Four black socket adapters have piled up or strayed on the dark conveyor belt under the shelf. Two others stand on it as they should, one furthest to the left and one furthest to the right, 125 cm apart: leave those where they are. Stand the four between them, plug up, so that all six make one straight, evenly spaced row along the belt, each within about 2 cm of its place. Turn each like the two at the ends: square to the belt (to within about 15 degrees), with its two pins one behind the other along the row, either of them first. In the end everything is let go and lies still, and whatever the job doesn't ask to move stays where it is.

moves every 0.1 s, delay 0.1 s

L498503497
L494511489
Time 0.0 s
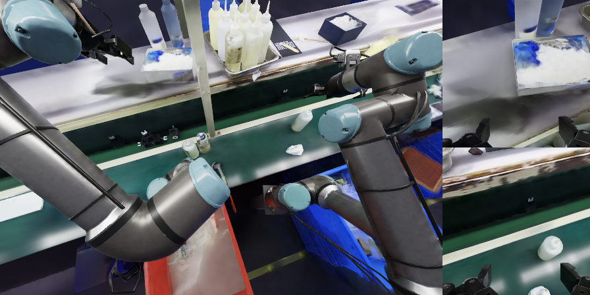C566 R589615361500587549600500500087 L405579365501588547600500498088

L489524477499501501500
L485539464498501502500
L483555453498502502500
L483570446498502503500
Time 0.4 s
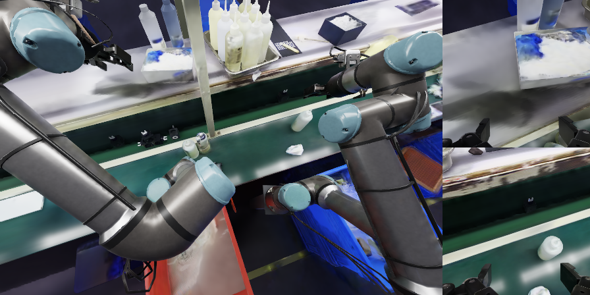C566 R589615361500587549600500500087 L403585359500589546600501498088

L484582444499502503500
L487590447501502503500
L489595454502502503500
L491594462503501503500
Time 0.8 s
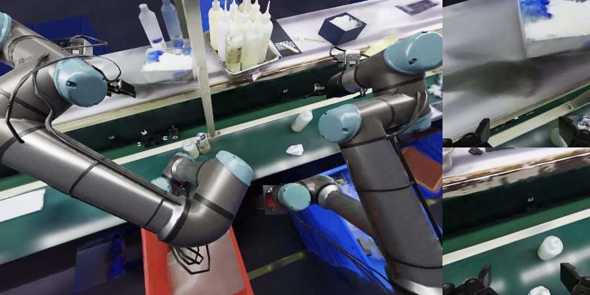C566 R589615361500587549600500500087 L399605346499589545600504496088

L492587471503501503500
L493575479503501503500
L494557486503500502500
L496537492
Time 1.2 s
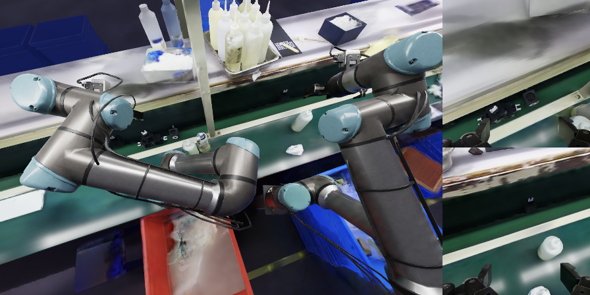C566 R589615361500587549600500500087 L397625339497588547600506495088

L498522496
L499511498
L500505499
L500502500
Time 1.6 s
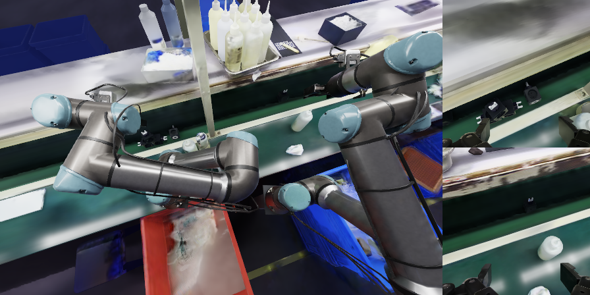C566 R589615361500587549600500500087 L396630338496587548600507496088

hold
L496505502501501500500
L483519505503503497500
L467538509507505495500
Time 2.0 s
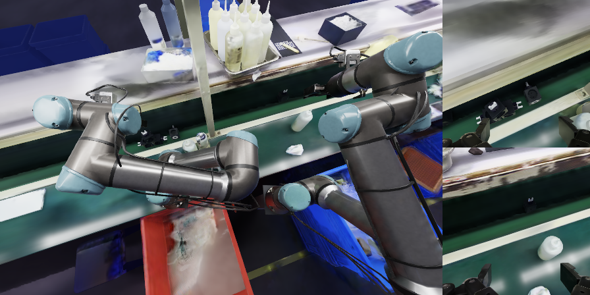C566 R589615361500587549600500500087 L396631338496587549600507495088

L450560511512507492500
L439579511518508490500
L435592510523507490500
L439596507527505492500
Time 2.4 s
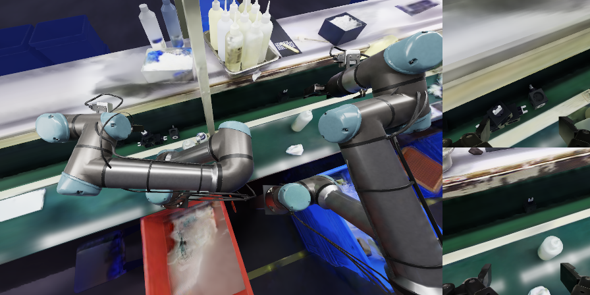C566 R589615361500587549600500500087 L384646340506581558599501490088

L447592505528503495500
L459580503526500497500
L471560502520499499500
L482539501514498500500
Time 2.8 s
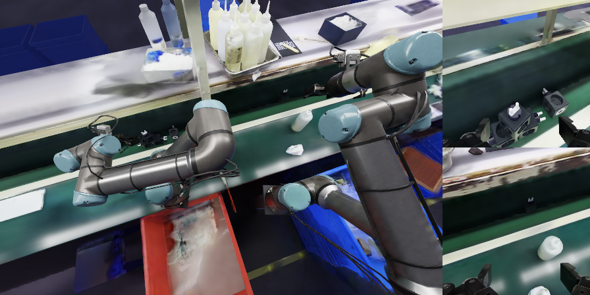C566 R589615361500587549600500500087 L371667341510566574599499487088

L490523501508499500500
L495512500504499500500
L498505500
L499502500
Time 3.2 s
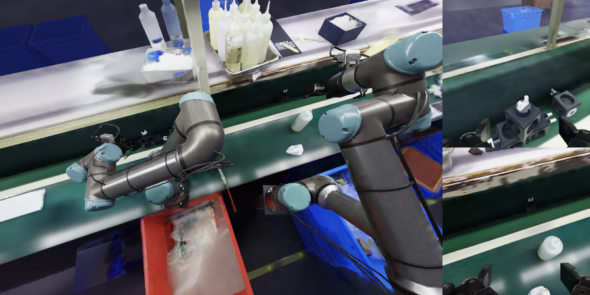C566 R589615361500587549600500500087 L369673342509561579599500488088

hold
hold
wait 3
L502503505500500500468
L503507509500500500468
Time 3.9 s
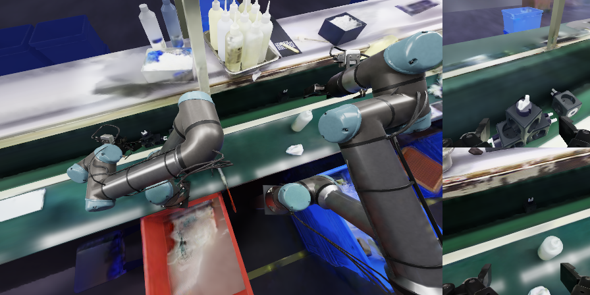C566 R589615361500587549600500500087 L369673342509561579599500489088

L504511514500500500468
L505513516
L505515518500501500482
L506515519
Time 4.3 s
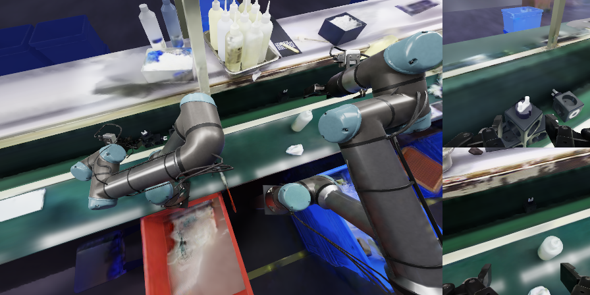C566 R589615361500587549600500500087 L370675345509561579599500489055

L506515519
L506514518
L505514518
L504514518
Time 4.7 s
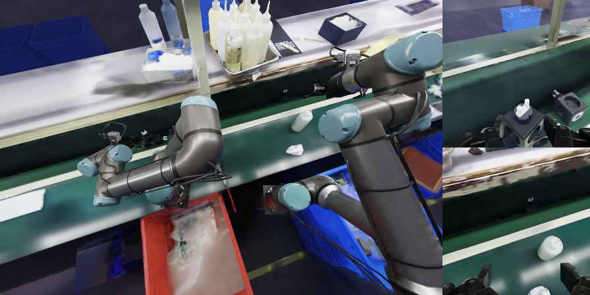C566 R589615361500587549600500500087 L371679349510561579599500488056

L504514518
L503514518
L503513517
L503512515
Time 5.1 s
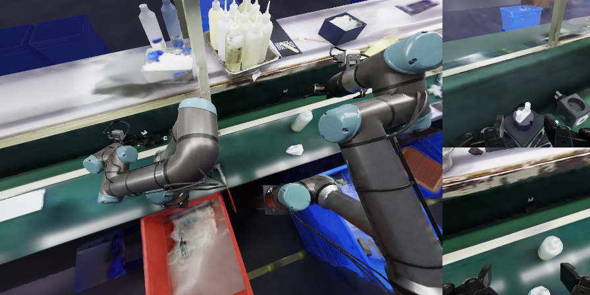C566 R589615361500587549600500500087 L372682353510561579599500488056

L503511514
L502509512
L502507510
L502506508
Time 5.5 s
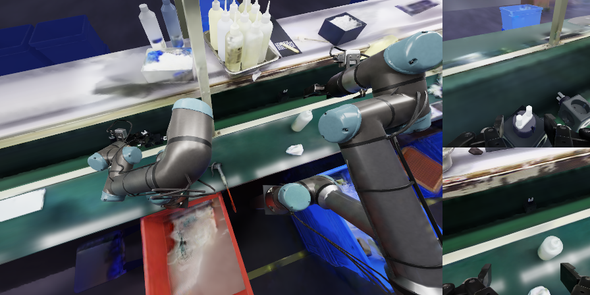C566 R589615361500587549600500500087 L372685357510561579599500488056

L501504505500500500460
L501503503500500500460
L501502502500500500460
hold
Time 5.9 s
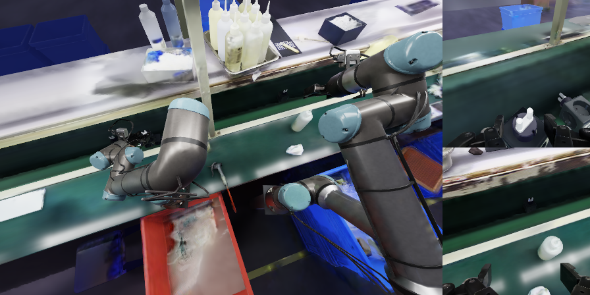C566 R589615361500587549600500500087 L372686358510561579599500488042

L501500500500500500460
L500500500500500500467
L500494500502500500467
L500488500503500500467
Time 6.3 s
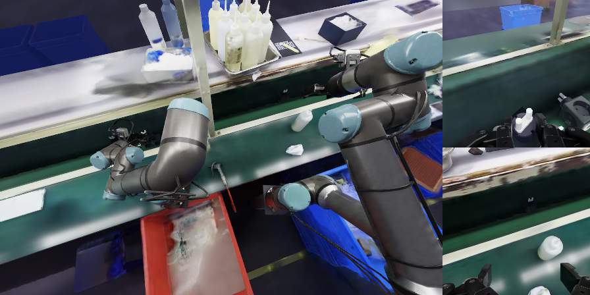C566 R589615361500587549600500500087 L372686358510561579599500488033

L500482500504500500490
L499477500505500500490
L499480500505500500490
L499485500503500500490
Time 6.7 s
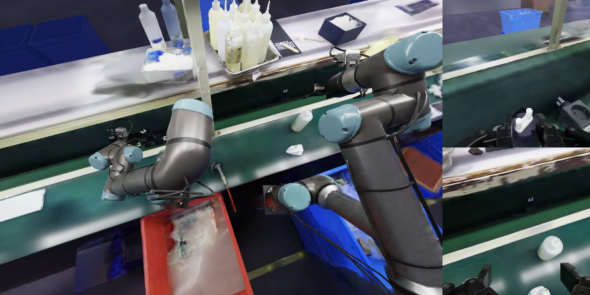C566 R589615361500587549600500500087 L373682358510558581599500488033

L499490500
L498494500
L498496500
L498497500
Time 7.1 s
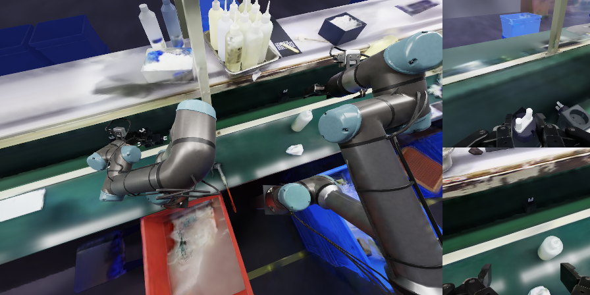C566 R589615361500587549600500500087 L373680358510557582599500488033

L499498500
hold
hold
hold
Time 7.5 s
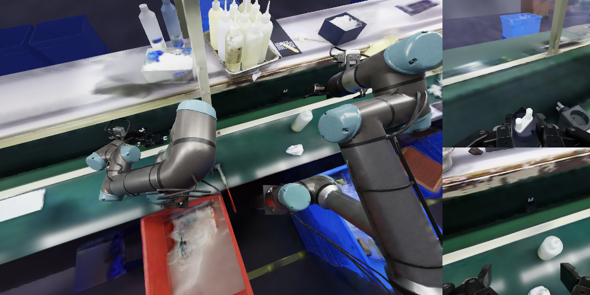C566 R589615361500587549600500500087 L372679358510557582599500488033

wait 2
L501501502
L505501508502502499490
L511502518503504498490
L520504530504508496490
L530506542506511494490
L543508552507514492490
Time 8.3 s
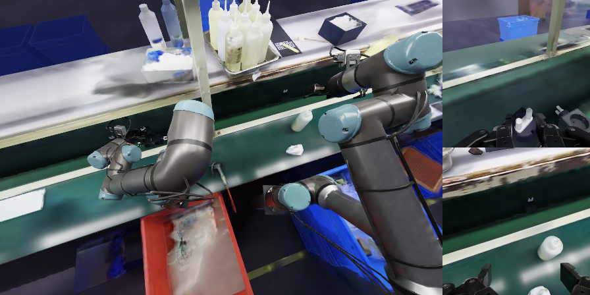C566 R589615361500587549600500500087 L375679363514555583599499484033

L557510559507517491490
L571512562508519489490
L584513561507521488490
L595514556507522487490
